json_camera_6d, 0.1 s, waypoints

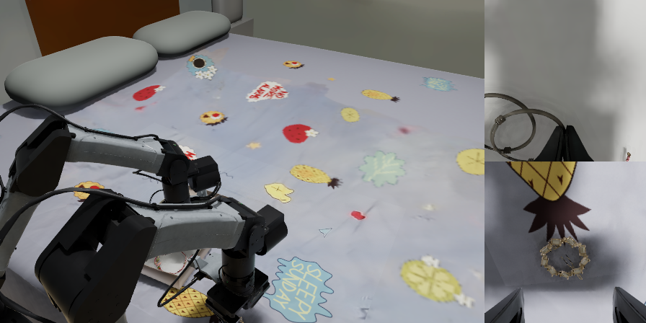R -8 295 731, -1 82 57, 65 -43 63, 62. L -144 197 933, 3 84 54, 77 32 -55, 4. Camera 976, 0 -82 -57
{"right": {"position": [-0.008, 0.295, 0.731], "rotation": [-0.761, -0.376, 0.528, 0.648, -0.431, 0.628], "gripper": 0.062}, "left": {"position": [-0.144, 0.197, 0.933], "rotation": [0.634, -0.432, 0.641, 0.772, 0.323, -0.547], "gripper": 0.004}}

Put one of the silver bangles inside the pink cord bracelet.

{"right": {"position": [-0.008, 0.295, 0.731], "rotation": [-0.766, -0.367, 0.527, 0.643, -0.428, 0.636], "gripper": 0.062}, "left": {"position": [-0.144, 0.172, 0.916], "rotation": [0.702, -0.389, 0.597, 0.712, 0.353, -0.607], "gripper": 0.000}}
